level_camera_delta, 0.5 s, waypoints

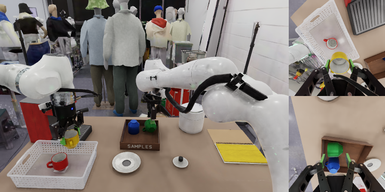R 46 538 896, 0 100 0, 14 0 -99, 71. L -296 468 620, 1 100 -1, 47 0 88, 67. Camera 624, 1 40 92, 100 -1 0

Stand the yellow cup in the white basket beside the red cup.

R499515500500500500499 L404501493500498499460
